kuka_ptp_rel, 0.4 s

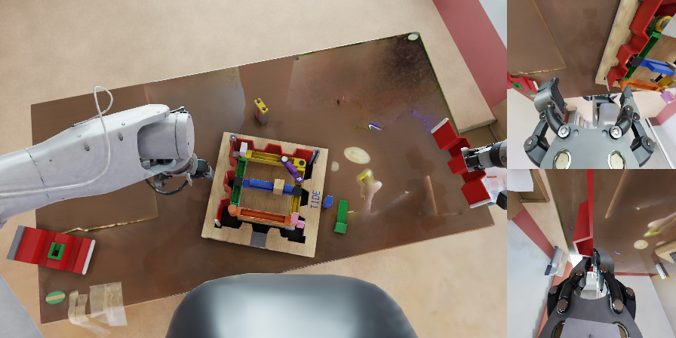R joints -28 -27 38 -64 161 23 -71, 491 -499 132, 23 10 -97, -36 93 1, 3. L joints -25 -54 35 -97 -48 49 -46, 410 178 174, -1 0 -100, 8 -100 0, 104. Camera 190 16 1005, 28 1 -96, 4 -100 0

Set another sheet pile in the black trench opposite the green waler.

R: PTP_REL {A1 -0.04, A2 0.62, A3 -0.44, A4 -3.31, A5 0.39, A6 5.22, A7 -0.56}
R: GRIP(0.0)
L: PTP_REL {A1 -5.76, A2 7.34, A3 6.52, A4 -6.01, A5 -7.01, A6 1.55, A7 6.54}
L: GRIP(104.3)
